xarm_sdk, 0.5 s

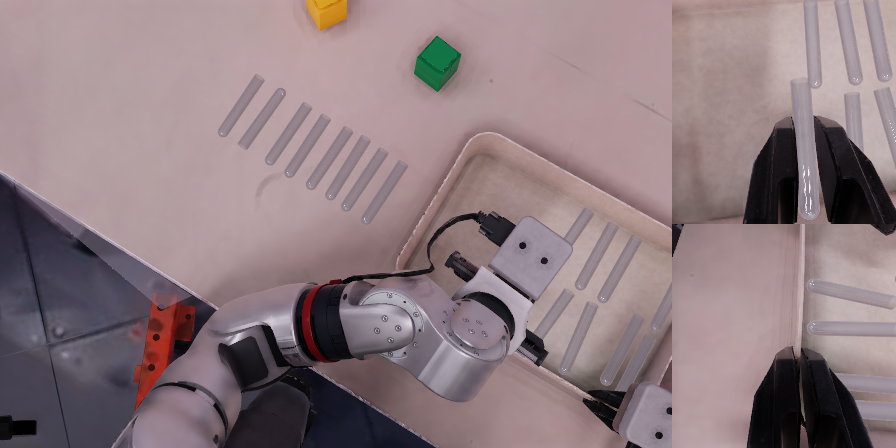R 245 -128 43, 5 76 -65, 99 4 13, 4. L 307 -18 52, 63 -15 -76, -14 -99 8, 11. Camera 70 41 922, 22 13 -97, 49 -87 0
right.set_servo_cartesian([245.0, -127.8, 42.9, 168.9, -48.7, 100.8])
right.set_gripper_position(38)
left.set_servo_cartesian([306.5, -18.4, 51.5, 174.3, -40.1, -4.4])
left.set_gripper_position(116)

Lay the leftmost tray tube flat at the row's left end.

right.set_servo_cartesian([245.3, -127.8, 42.9, 168.8, -48.8, 100.7])
right.set_gripper_position(0)
left.set_servo_cartesian([319.1, 52.5, 68.0, 173.4, -42.2, -3.0])
left.set_gripper_position(0)
